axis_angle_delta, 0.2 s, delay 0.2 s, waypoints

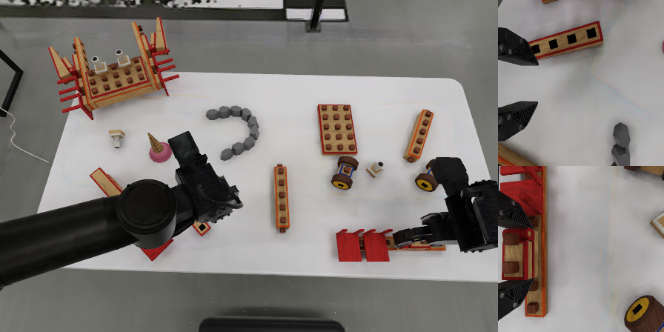R 323 -291 44, -4 2 -100, 3 -100 -2, 64. L 384 160 64, 9 1 -100, 51 -86 4, 49. Camera 213 86 740, 39 1 -92, 2 -100 0

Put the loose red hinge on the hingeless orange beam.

right position: -0.1 -0.1 0.0; rotation: 0.41 -0.89 -0.20 0.3; gripper: 2.2
left position: 0.1 4.9 -0.2; rotation: -0.26 0.57 0.78 10.9; gripper: 5.0
